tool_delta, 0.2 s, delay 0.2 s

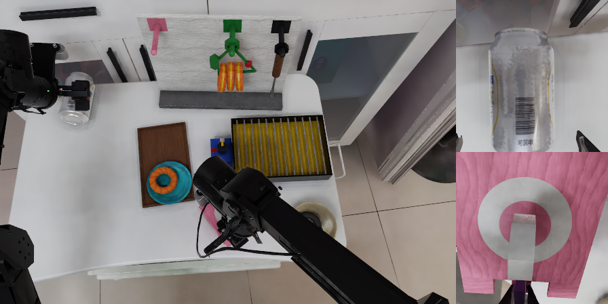R 30 704 118, 2 100 -3, 78 1 62, 9. L -358 671 398, 1 91 42, 100 0 -2, 86. Camera 761, 0 93 38, 100 0 0

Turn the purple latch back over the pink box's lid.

R499501505499498501512 L500500500500500500501
